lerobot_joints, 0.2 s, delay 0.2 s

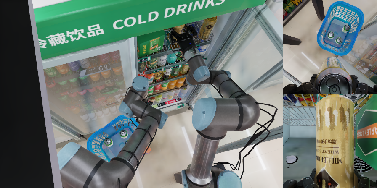R joints 72 -54 101 -226 -69 0, 802 -321 343, 100 5 0, -5 100 0, 67. L joints 45 -61 97 -125 -90 3, 529 -41 57, 0 0 -100, 74 67 0, 67. Camera 160 63 1302, 32 -10 -94, -28 -96 0
{"right_j1.pos": 72.3, "right_j2.pos": -54.4, "right_j3.pos": 100.5, "right_j4.pos": -226.0, "right_j5.pos": -69.3, "right_j6.pos": 0.3, "right_grip.pos": 76, "left_j1.pos": 44.5, "left_j2.pos": -61.5, "left_j3.pos": 97.2, "left_j4.pos": -125.3, "left_j5.pos": -90.0, "left_j6.pos": 2.5, "left_grip.pos": 77}

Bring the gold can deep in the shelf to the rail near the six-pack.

{"right_j1.pos": 71.7, "right_j2.pos": -52.8, "right_j3.pos": 102.2, "right_j4.pos": -229.3, "right_j5.pos": -65.6, "right_j6.pos": 0.3, "right_grip.pos": 52, "left_j1.pos": 44.5, "left_j2.pos": -61.5, "left_j3.pos": 97.2, "left_j4.pos": -125.3, "left_j5.pos": -90.0, "left_j6.pos": 2.5, "left_grip.pos": 51}
